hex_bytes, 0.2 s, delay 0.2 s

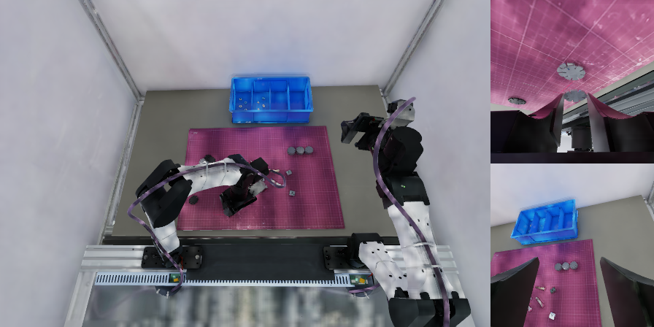R 299 635 464, -6 17 98, 96 28 1, 84. L -96 916 316, -11 99 -7, 57 1 -82, 30. Camera 957, -4 88 48, 100 4 0

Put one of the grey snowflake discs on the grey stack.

8008008008008008000007FE7F6804800800800B6E
